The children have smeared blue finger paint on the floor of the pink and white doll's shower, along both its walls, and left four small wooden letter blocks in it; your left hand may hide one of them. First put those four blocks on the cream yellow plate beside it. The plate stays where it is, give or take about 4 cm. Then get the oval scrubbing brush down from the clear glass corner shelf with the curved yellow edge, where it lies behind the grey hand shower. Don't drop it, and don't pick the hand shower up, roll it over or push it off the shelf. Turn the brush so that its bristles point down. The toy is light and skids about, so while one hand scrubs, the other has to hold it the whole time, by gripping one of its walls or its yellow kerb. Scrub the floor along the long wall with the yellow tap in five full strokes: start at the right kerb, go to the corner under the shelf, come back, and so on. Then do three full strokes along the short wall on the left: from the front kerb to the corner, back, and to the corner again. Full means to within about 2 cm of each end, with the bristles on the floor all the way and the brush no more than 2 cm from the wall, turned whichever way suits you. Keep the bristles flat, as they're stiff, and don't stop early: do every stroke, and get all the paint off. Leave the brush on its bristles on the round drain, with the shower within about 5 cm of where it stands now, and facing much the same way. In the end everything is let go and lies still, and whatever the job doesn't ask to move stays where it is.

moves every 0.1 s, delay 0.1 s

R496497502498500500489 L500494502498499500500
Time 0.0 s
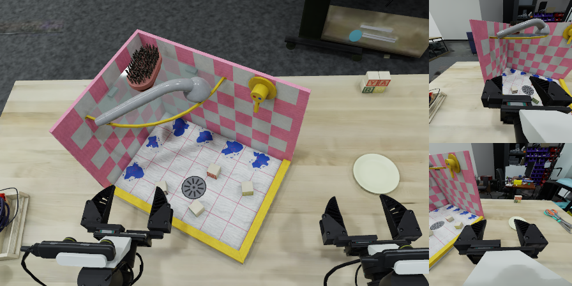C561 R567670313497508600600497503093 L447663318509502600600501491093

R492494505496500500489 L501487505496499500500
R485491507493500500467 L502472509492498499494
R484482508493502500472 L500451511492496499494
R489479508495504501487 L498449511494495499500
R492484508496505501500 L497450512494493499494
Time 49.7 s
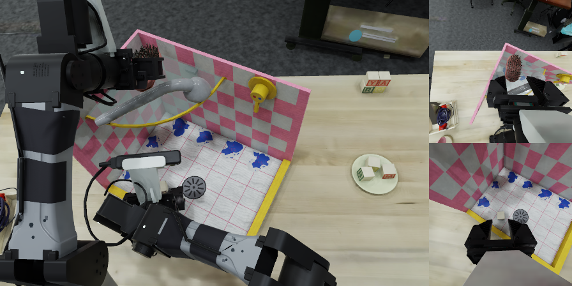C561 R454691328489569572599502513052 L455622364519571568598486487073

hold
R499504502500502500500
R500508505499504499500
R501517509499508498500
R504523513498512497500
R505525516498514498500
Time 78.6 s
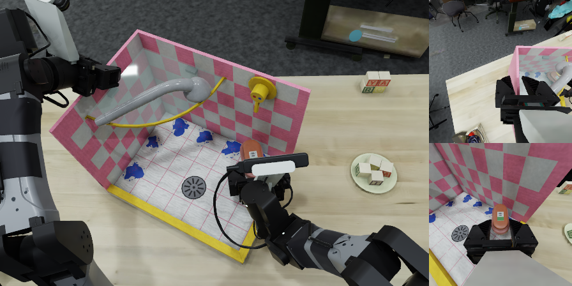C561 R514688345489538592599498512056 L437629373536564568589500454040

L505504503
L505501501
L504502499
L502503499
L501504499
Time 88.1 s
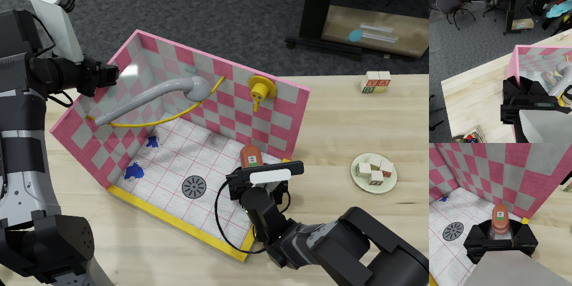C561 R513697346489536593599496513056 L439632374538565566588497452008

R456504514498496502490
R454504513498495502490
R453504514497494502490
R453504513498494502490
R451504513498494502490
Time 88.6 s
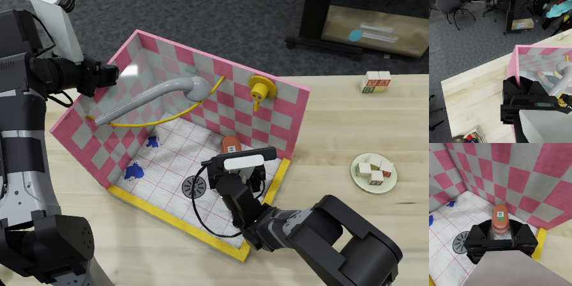C561 R499697355487536592599496515056 L439632374538565566588497452008

R450504513498494502490
R451504513498494502490
R451504513498494502490
R450504513498494502490
R451503512498494502490
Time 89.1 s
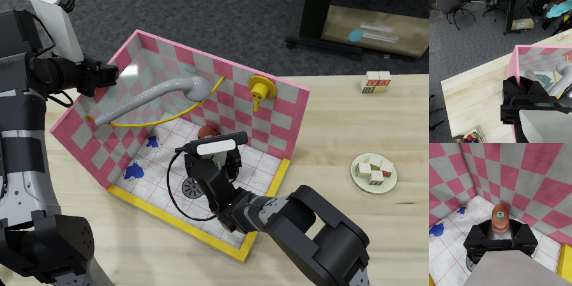C561 R484697364483536592598497519056 L439632374538565566588497452008

R451503512498493502490
R450503512498493502490
R451503512499493502490
R450503511499493502490
R449503511499494501490
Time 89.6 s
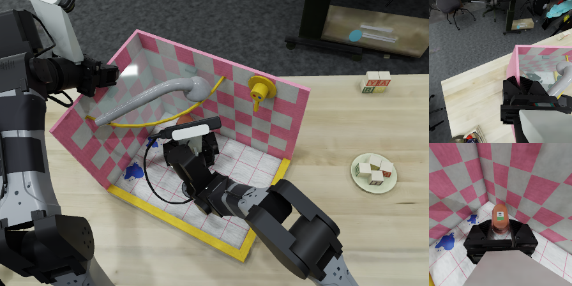C561 R468697372479537591597497524056 L439632374538565566588497452008

R448503512498494501490
R458503507499495501490
R487503497499497502490
R512503488
R529503483498500500490
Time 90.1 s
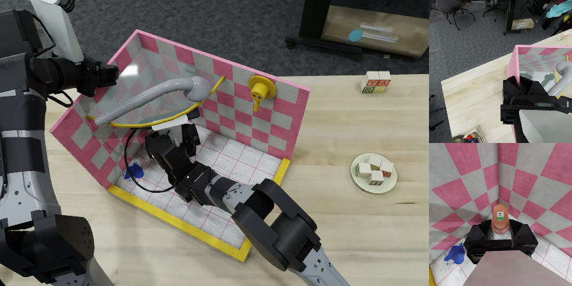C561 R457697378474536590596499528056 L439632374538565566588497452008

R527504483497500498490
R531504484497501498490
R536504483497502499490
R540504481497503499490
R542504480497504499490
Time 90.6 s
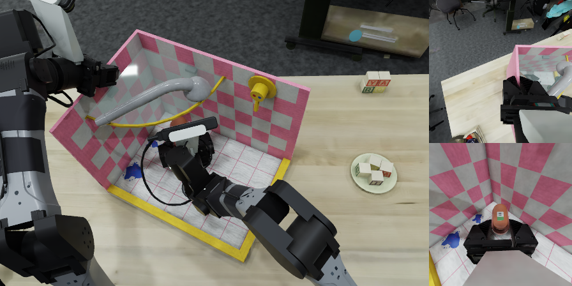C561 R467697370474536590596499528056 L439632374538565566588497452008

R543504479497505499490
R542504480497505499490
R544504481498506500490
R546504481498506500490
R546504481498507499490
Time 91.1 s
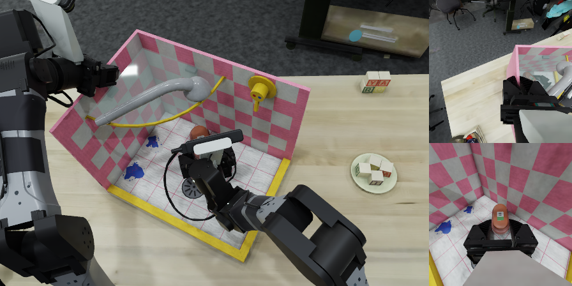C561 R482697362477536590597499526056 L439632374538565566588497452008

R546504481498507499490
R547504480498507499490
R547505481498507499490
R548504481498507500490
R548504480498508500490
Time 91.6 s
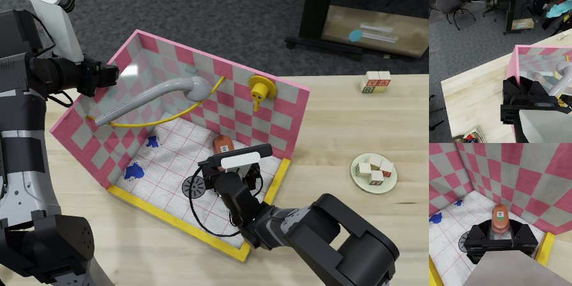C561 R497697353480536591598499521056 L439632374538565566588497452008

R546505480498507499490
R546504480498506499490
R547504480498506499490
R547505479498505499490
R535505483498503500490
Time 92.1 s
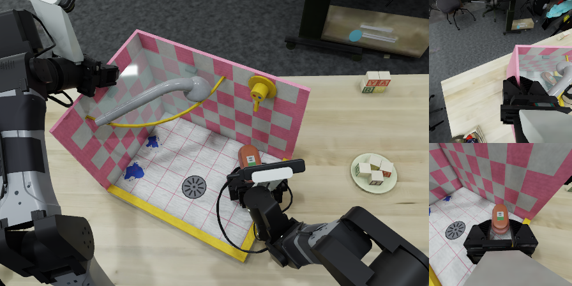C561 R515697345486536592599499515056 L439632374538565566588497452008

R505505493
R479505502
R464505507
R465505506498499501490
R463505508498497502490
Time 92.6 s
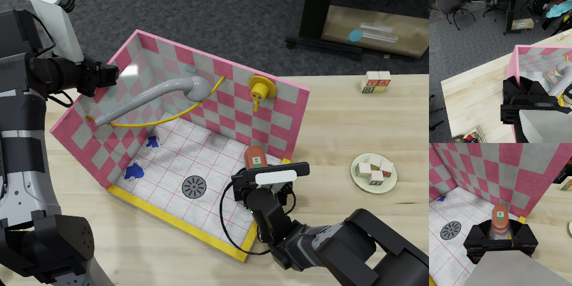C561 R515697345490536593599497512056 L439632374538565566588497452008

R462505512498497502490
R457504514498496502490
R454504514498495501490
R453504514498495501490
R453504514498494502490
